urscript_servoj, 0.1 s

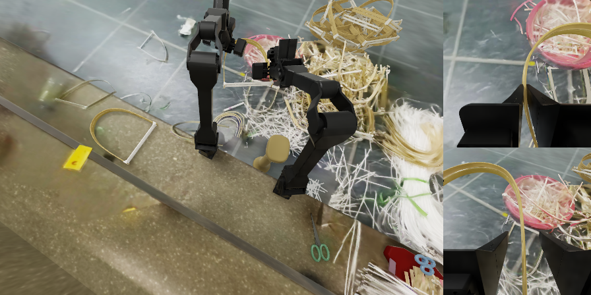R joints 32 108 69 -3 1 0, 434 96 259, 64 38 -67, 52 -85 1, 43. L joints 22 110 83 -34 9 16, 447 317 257, 50 3 -87, 6 -100 1, 3. Camera -169 17 861, 28 15 -95, 47 -88 0
servoj([0.5554, 1.8923, 1.2099, -0.0510, 0.0122, -0.0016]) # right
rq_move(127) # right
servoj([0.3804, 1.9222, 1.4458, -0.5962, 0.1600, 0.2711]) # left
rq_move(248) # left

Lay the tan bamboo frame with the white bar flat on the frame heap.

servoj([0.5510, 1.8978, 1.2156, -0.0593, 0.0018, -0.0082]) # right
rq_move(255) # right
servoj([0.3800, 1.9222, 1.4458, -0.5964, 0.1608, 0.2710]) # left
rq_move(255) # left
